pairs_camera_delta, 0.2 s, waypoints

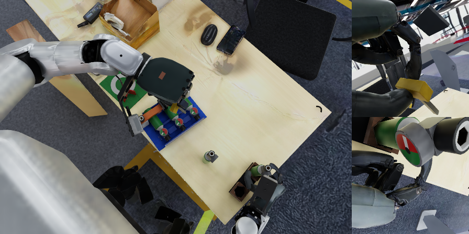R 283 176 806, -23 -78 59, 95 -31 -4, 52, tips 23 91 131, 2 163 142, -23 94 76, -48 99 82, -69 120 74. L 1 -30 608, 43 32 85, -80 -30 52, 9, tips 20 -67 81, 8 -126 133, -18 -102 65, -33 -120 76, -54 -128 64. Camera 901, 0 -30 -95

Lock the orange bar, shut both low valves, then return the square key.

R: position x=+3 y=+12 z=-14 rotation rx=-0.2 ry=+0.1 rz=+0.0 grip=+6 thumb thumb_x=+0 thumb_y=+0 thumb_z=+0 index index_x=+0 index_y=+0 index_z=+0 | L: position x=+0 y=+0 z=+0 grip=-9 thumb thumb_x=+0 thumb_y=+0 thumb_z=+0
